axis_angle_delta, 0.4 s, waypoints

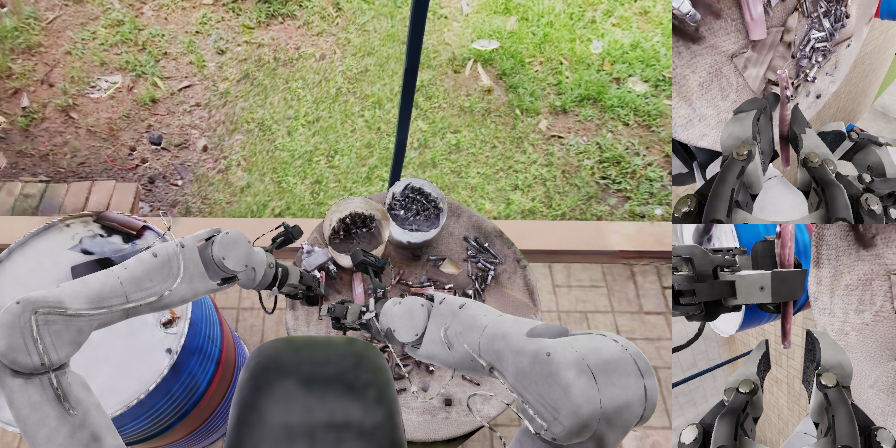R 367 -5 166, 30 67 -67, 1 -71 -71, 27. L 417 11 145, 0 -71 -71, -1 -71 71, 7. Camera 64 -34 1136, 46 2 -89, 2 -100 -1

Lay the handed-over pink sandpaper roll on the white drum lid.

right position: -0.8 -8.8 3.4; rotation: -0.55 -0.74 0.38 6.9; gripper: 2.8
left position: -0.6 3.9 0.4; rotation: 0.72 -0.16 -0.67 2.7; gripper: 0.0
